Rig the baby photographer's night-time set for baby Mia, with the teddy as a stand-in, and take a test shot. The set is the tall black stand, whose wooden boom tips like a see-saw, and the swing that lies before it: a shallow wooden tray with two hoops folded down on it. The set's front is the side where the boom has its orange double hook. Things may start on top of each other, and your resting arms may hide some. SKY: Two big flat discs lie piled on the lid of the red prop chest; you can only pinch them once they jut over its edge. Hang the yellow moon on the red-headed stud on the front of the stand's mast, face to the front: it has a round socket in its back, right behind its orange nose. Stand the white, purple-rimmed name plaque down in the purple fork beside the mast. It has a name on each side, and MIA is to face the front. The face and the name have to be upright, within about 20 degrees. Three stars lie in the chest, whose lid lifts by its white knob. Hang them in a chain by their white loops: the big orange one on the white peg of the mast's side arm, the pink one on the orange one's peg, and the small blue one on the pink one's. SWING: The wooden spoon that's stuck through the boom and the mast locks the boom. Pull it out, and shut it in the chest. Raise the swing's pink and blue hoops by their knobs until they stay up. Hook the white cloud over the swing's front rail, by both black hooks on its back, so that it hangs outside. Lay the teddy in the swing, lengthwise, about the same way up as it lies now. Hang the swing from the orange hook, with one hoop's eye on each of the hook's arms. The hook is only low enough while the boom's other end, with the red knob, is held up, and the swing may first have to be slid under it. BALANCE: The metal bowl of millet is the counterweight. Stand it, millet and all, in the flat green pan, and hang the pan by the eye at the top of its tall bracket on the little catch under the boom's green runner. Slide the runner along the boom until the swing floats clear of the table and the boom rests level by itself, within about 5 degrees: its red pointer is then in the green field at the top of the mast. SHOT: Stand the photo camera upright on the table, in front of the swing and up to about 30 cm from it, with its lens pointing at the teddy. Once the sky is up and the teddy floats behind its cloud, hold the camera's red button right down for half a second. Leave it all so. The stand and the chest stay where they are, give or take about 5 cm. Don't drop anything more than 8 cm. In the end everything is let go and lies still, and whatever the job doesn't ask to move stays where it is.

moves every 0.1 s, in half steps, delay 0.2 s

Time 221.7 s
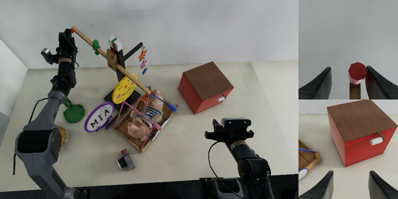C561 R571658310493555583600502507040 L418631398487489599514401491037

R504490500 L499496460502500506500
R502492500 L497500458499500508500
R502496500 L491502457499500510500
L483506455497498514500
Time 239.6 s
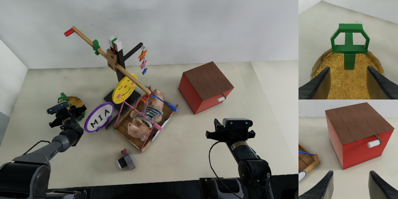C561 R572656310494553584600501506040 L406690341453545576585500553040

hold
hold
hold
hold
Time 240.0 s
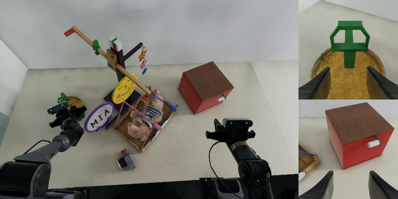C561 R572656310494553584600501506040 L406691341453546575585501553040

L491510515
L484516529
L480520533
L484512523
L487512519
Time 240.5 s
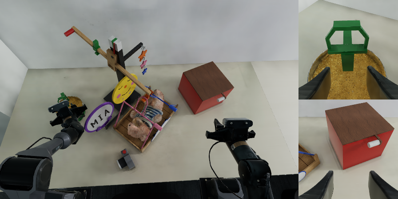C561 R572656310494553584600501506040 L405693344453546575585503552040

L489512517
L489512515
L489512513
L491510513
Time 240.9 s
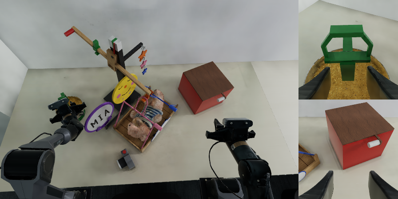C561 R572656310494553584600501506040 L402695347453546575585503552040

L491510513
L491510513
L493508510
L496506504
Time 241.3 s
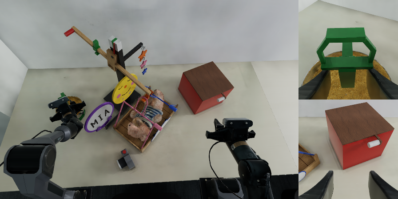C561 R572656310494553584600501506040 L401697350453545575585503552040

L498504502
L498504500
L498504500
L496502498
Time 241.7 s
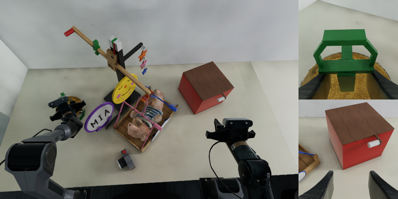C561 R572656310494553584600501506040 L401697351453546575585503552040

L498502498
L500502500500500500460
L500500500500502500460
L500500500500502500476
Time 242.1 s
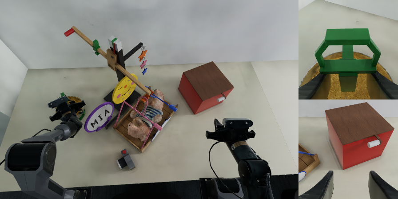C561 R572656310494553584600501506040 L400698351453546575585502552032

L502500500500502500485
L502500498500500500485
L502500498500500500485
hold
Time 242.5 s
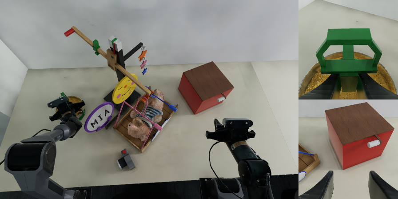C561 R572656310494553584600501506040 L400698351453546575586502552016

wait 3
L498476500502500502490
L496454500
L500438502
L499424508506504502490
L510404531510516505490
L521384551512528507490
L530370564515536509490
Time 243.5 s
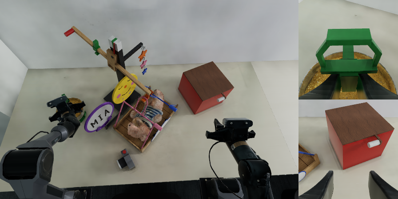C561 R572656310494553584600501506040 L402696348457552574587502549016

L536364569517540509490
L542368565518542507490
L548374563518544507490
L552380560518546507490
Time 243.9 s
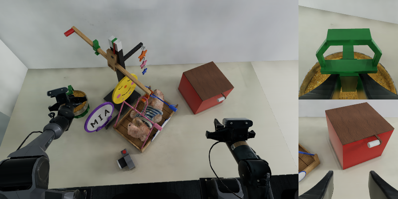C561 R572656310494553584600501506040 L409686355475553581596501529016

L552382556518548505490
L551388551518548507490
L551394549518548505490
L551402547518546503490
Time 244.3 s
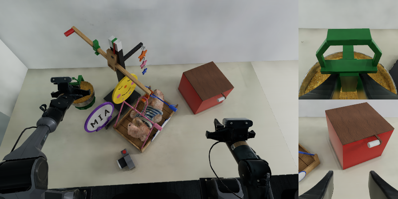C561 R572656310494553584600501506040 L418676363499553585600500501016

L553408544516548501490
L553412540516550501490
L555414540516550501490
L554416536516546501490
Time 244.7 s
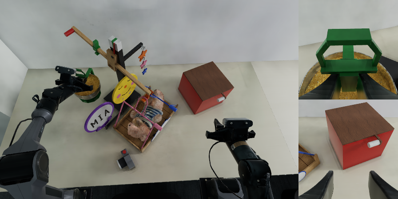C561 R572656310494553584600501506040 L426670368523552582596499474016

L548420531516538501490
L540424525516532501490
L529428520516522499490
L525430518518518499490
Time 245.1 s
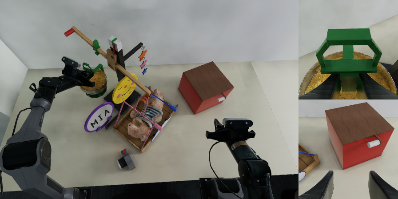C561 R572656310494553584600501506040 L434666373543552574587498451016

L523432518518514499490
L521430517518512499490
L521428515518512497490
L521428515516512497490
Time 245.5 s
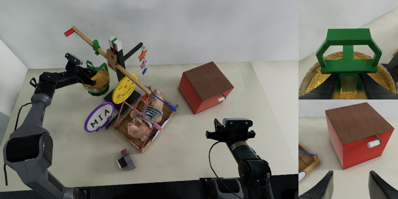C561 R572656310494553584600501506040 L436666375550552569582498442016

L525428514516514497490
L523430512516512497490
L519432509516508495490
L516434507516504495490
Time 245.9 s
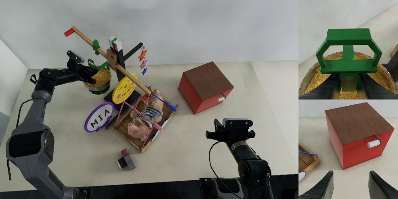C561 R572656310494553584600501506040 L438665377554552566578498437016

L514432507516502495490
L514432507518502495490
L514432507518502495490
L512440505514500497490
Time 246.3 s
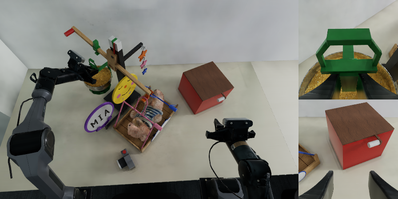C561 R572656310494553584600501506040 L438665377556552565577498436016

L510452503512500497490
L506468500508500499490
L502488500
hold
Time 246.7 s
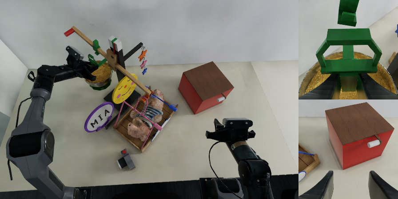C561 R572656310494553584600501506040 L440658378557547568576501435016

L498504502
L498504502
L502504506
L507504513
L511504517
L511506519
